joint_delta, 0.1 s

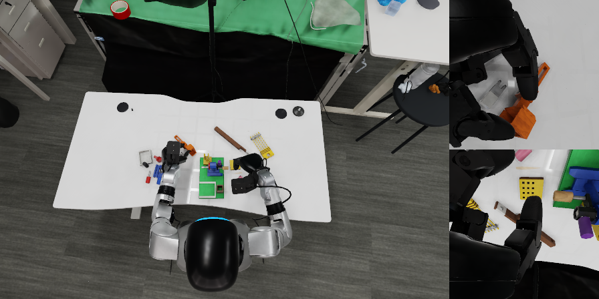R joints -6 -29 10 -14 -43 -2 35, 268 -98 102, -9 26 -96, 82 57 7, 41, tips 3 60 135, 0 110 130, -42 45 65. L joints -26 16 -10 28 -19 35 29, 392 139 67, 47 -70 -54, -72 -66 22, 33, tips 13 -64 127, 12 -105 132, -36 -43 61. Camera -3 -33 1091, 36 0 -93, -2 -100 0

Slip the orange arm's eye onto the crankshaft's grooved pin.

R500500500500500500500506t500501500i500500500 L501500493500504498500506t500500500i500501500
